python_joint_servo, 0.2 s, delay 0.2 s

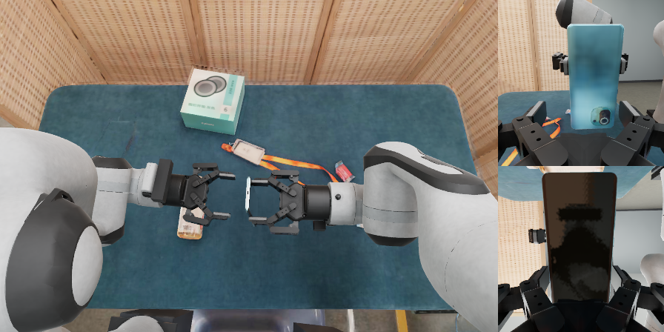R joints 15 -2 -14 -156 85 95 -18, 341 -5 249, -4 99 -10, -100 -4 1, 72. L joints -23 15 32 -151 -84 80 119, 358 54 206, 0 -100 -1, -100 0 0, 85. Camera 162 -9 908, 36 4 -93, 10 -99 0
right.servo_j([0.254, -0.038, -0.252, -2.724, 1.481, 1.650, -0.318])
right.gripper.move(0.072)
left.servo_j([-0.400, 0.256, 0.561, -2.627, -1.464, 1.404, 2.079])
left.gripper.move(0.085)

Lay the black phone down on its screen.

right.servo_j([0.231, 0.054, -0.270, -2.686, 1.543, 1.540, -0.383])
right.gripper.move(0.032)
left.servo_j([-0.417, 0.255, 0.544, -2.629, -1.497, 1.414, 2.080])
